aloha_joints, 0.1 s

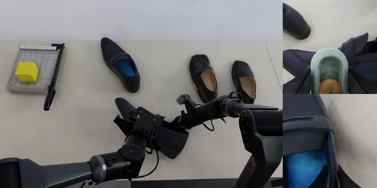R joints 0 115 -49 64 62 -80, 272 -142 44, -11 79 -61, 42 -51 -75, 7. L joints -70 99 -61 59 44 -73, 251 -32 153, 68 -18 -71, -51 -81 -29, 42. Camera -11 3 859, 47 -5 -88, -4 -100 4
[-1.225, 1.736, -1.060, 1.037, 0.776, -1.273, 0.42, -0.001, 2.016, -0.849, 1.110, 1.084, -1.388, 0.07]

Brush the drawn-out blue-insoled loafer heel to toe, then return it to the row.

[-1.267, 1.751, -1.077, 1.052, 0.798, -1.286, 0.00, -0.001, 2.016, -0.849, 1.110, 1.084, -1.388, 0.00]
